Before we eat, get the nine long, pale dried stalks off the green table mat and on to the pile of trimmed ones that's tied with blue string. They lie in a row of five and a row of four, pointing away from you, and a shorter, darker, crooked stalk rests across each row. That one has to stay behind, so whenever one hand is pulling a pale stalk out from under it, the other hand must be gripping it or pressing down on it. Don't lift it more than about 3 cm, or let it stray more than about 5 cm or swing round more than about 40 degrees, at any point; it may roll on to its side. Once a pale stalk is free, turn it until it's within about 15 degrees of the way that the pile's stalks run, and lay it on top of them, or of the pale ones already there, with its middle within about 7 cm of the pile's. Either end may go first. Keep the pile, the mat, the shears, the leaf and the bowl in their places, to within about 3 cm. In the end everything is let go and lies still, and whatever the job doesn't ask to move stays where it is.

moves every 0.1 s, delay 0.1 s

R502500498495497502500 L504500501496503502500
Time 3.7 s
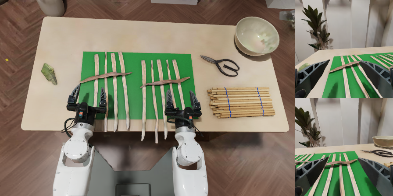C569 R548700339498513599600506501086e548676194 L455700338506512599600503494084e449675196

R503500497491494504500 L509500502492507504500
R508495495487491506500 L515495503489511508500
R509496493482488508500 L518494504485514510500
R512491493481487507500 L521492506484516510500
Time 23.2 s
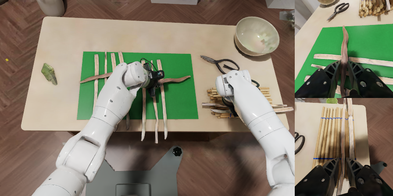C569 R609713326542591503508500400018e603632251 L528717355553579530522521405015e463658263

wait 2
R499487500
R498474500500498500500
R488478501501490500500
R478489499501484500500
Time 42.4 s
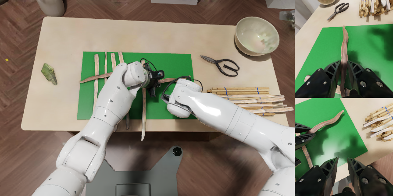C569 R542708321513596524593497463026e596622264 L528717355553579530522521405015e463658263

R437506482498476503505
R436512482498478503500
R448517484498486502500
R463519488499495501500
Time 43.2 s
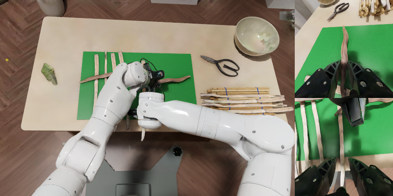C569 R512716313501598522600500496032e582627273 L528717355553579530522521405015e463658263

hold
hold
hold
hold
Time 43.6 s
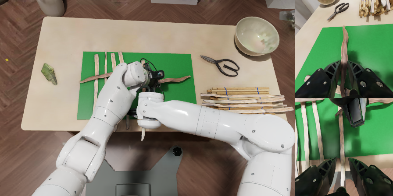C569 R512716313501597522600500496032e581626273 L528717355553579530522521405015e463658263

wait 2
R500509500500498500500
R500518500500497500500
R501521497
R500517497
R500510498499499499468
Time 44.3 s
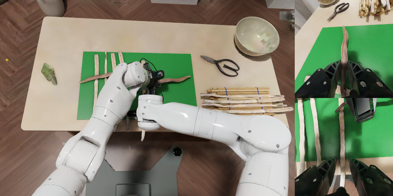C569 R511721313500597523600500498032e580628273 L528717355553579530522521405015e463658263

R500504499500500499468
R500501499500500500481
R500501499500500500486
R500501499500499500486
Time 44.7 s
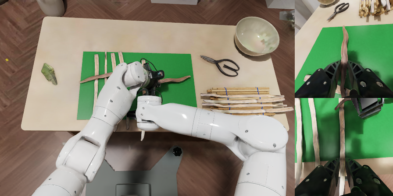C569 R511722313501597523600500498014e580629273 L528717355553579530522521405015e463658263

R501501499500499500486
hold
hold
hold
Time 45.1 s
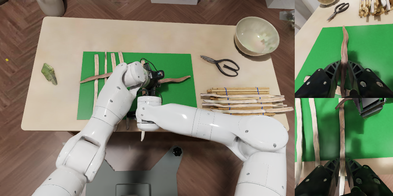C569 R511723313500597523600500499014e580629273 L528717355553579530522521405015e463658263

hold
R501499484
R502497469
R507498454
R512499448
R520500445
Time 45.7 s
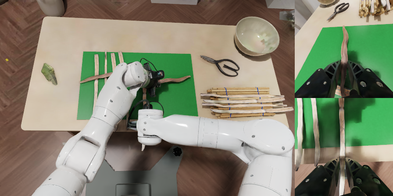C569 R513722300500597524600500499014e585629270 L528717355553579530522521405015e463658263

R525500446
R528500448
R528500448
R531488463
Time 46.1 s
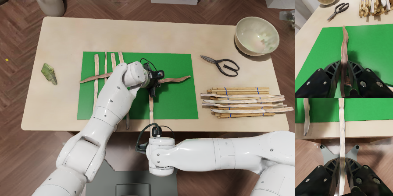C569 R521722279500597524600500500014e595629261 L528717355553579530522521405015e463658263

R533476476
R542464503500507500490
R549459519500512500490
R550469541503520500490
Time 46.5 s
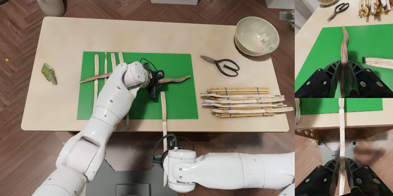C569 R535712271501598520600500495014e607622250 L528717355553579530522521405015e463658263

R548483550503526500490
R546493553502529499490 L500503500
R544496554502529499490 L500506500
R542498553502528499490 L501507500e496498503
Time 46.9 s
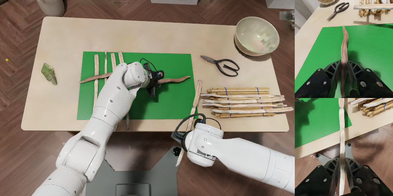C569 R554706288508598520592500461014e614615240 L528718355553579530522521405015e463658263

R541498553501528500490 L502506500e497498503
R540498552501528500490 L498505501
R540497553502528499490 L499502500
R539498551501528499490
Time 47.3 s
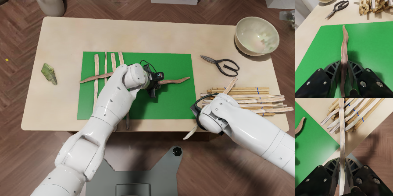C569 R571706307516598515570500428014e612614244 L528720355553579530522520405015e462658264

R539498551501528500490
R539498552501528500490
R539498551501528500490
R536499549500527500490
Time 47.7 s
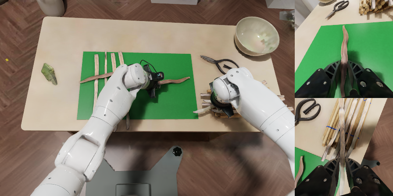C569 R589706326521597508536500407014e606616253 L528720355553579530522521405015e462658264

R534499547500526500490e465517534
R522507535500518500490e468520527
R510518519500512501490
R503523507499505500490
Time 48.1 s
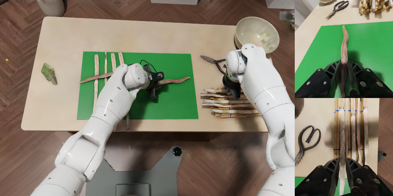C569 R602707341523597502506500400014e596621264 L528720355553579530522521405015e462658264

R499520503
R497512501
R498505500
R498501501e499505499
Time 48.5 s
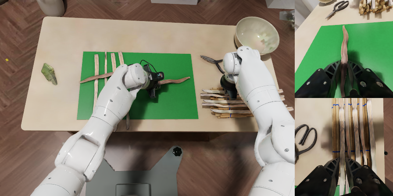C569 R603713342523597500503500400014e591624267 L528720355553579530522521405015e462658264

R498500501
R497501500
hold
hold
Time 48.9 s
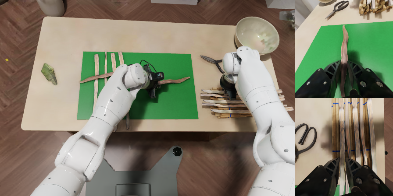C569 R602713342523597500503499400014e591625267 L528720355553579530522521405015e462658264

hold
hold
hold
hold
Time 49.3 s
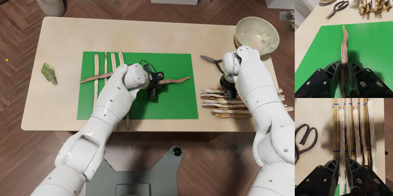C569 R602713343523597501503500400014e591625267 L528720355553579530522521405015e462658264

R500500499500500500514 L500500500500500500515
R500500500500500500508 L500500500500500500515
R500500500500501500505 L500500500500500500512
hold
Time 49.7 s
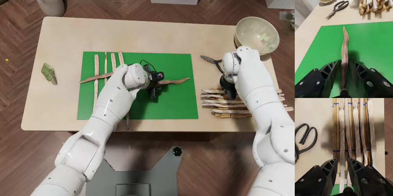C569 R602713342523597500503500400023e591625267 L528720355553579530522521405028e462658264

hold
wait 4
R498488500500499500500 L493490496
R497475499 L486479492
R485477499502492499500 L469477492
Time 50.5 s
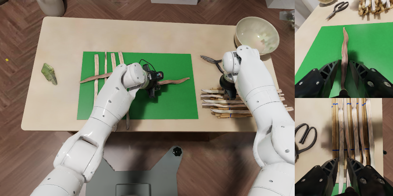C569 R601711342523597500503499400021e592625266 L527717354553579530522521405028e460659263

R474486498503486499500 L457479493
R456497493503479498500 L443489498
R448500492503475497500 L437495502500498499500
R441502490502472498500 L433500503
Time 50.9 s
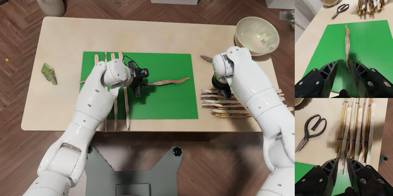C569 R588706341524597509525502403021e596622263 L509710353553579530522521405028e448663259

R441503490503472498500 L434500504500498500500
R442503490503473498505 L434500504500498500505
R440503488502472498505 L434500504500498500505
R438502489502472498500 L434501504500498500505
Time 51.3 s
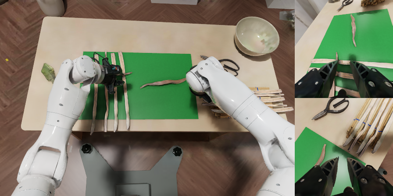C569 R565707338522595521560504420024e596623264 L483710355553579531524521405031e435663257

R438502490503472498500 L435502504
R438502491503472498500 L449506506500498500500e476488502
R438502490503472497500 L463510508e484488505
R437501490503472497505 L483509503
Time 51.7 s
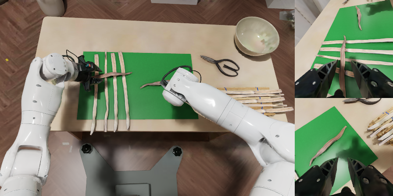C569 R541708336515593532586504449026e590624268 L461712358553579532525521406035e425660257

R436501489503472498505 L495502501
R437501490503472498500 L501499501
R438502490502472498500
R437507489502476498500e467511512
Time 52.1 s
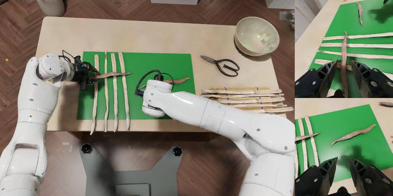C569 R516708333504592540599502486030e581625273 L457713358552579532526521406035e424659258

R437512490502479498500e462516510
R449519488500487499500
R463520491500495500500
R482513495
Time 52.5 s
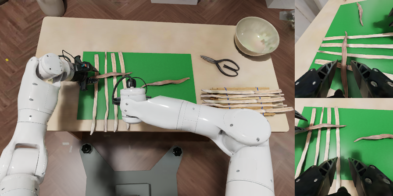C569 R495713331496590542600500509030e569629277 L457713358552579532526521406035e424658258

R493506497 Le496497501
Le496497501
L497501500
hold
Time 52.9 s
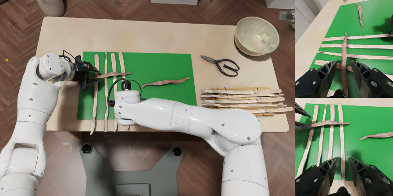C569 R492715330496591542600500510030e566631278 L458713358552579532525521406035e423658258

hold
hold
hold
hold
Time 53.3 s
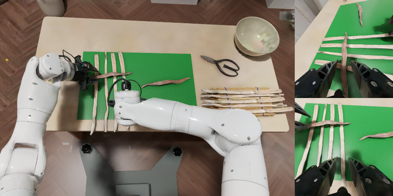C569 R492715330496591542600500510030e566631278 L458713358553579532526521406035e423658258

hold
L505509504
L510519508500499500500
L515521507
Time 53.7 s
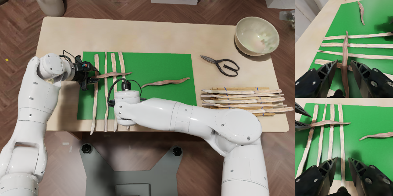C569 R492715330496591542600500510030e566631278 L458715360552579533527521406035e424658259

L513517506
L508508504500500500464
L504502501500500500464
L502500500500501500478
